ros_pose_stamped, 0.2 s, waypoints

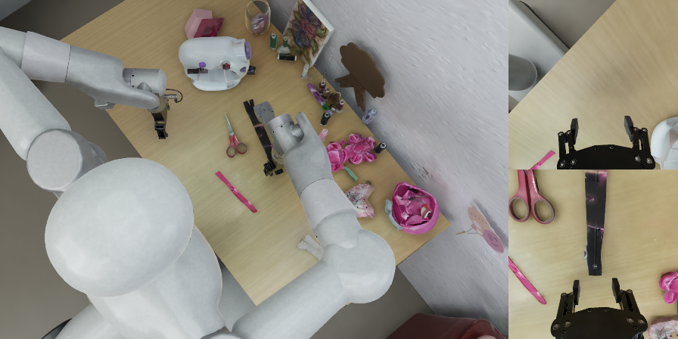R 375 50 48, -2 -1 -100, 97 -23 -2, 49. L 209 339 79, -1 0 -100, 65 76 0, 70. Camera 124 -151 1326, 15 18 -97, 78 -63 0
right_pose: {position: {x: 0.3752, y: 0.0496, z: 0.0476}, orientation: {x: -0.783, y: -0.621, z: 0.011, w: 0.002}}
right_gripper: {position: 0.0491}
left_pose: {position: {x: 0.2091, y: 0.3388, z: 0.0793}, orientation: {x: -0.344, y: -0.939, z: 0.001, w: 0.003}}
left_gripper: {position: 0.0700}

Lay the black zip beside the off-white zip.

right_pose: {position: {x: 0.3759, y: 0.0508, z: 0.0477}, orientation: {x: -0.783, y: -0.622, z: 0.008, w: 0.000}}
right_gripper: {position: 0.0497}
left_pose: {position: {x: 0.2107, y: 0.3389, z: 0.0803}, orientation: {x: -0.343, y: -0.939, z: 0.000, w: -0.003}}
left_gripper: {position: 0.0703}
